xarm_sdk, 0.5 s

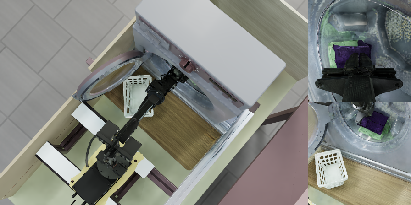R 394 53 193, 68 8 -73, 73 -5 68, 4. Camera 113 -65 1412, 9 8 -99, 69 -72 0
arm.set_servo_cartesian([394.1, 52.6, 193.3, 136.9, -5.3, 90.8])
arm.set_gripper_position(68)

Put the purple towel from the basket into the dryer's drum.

arm.set_servo_cartesian([408.3, 53.0, 184.8, 137.4, -5.7, 90.2])
arm.set_gripper_position(0)
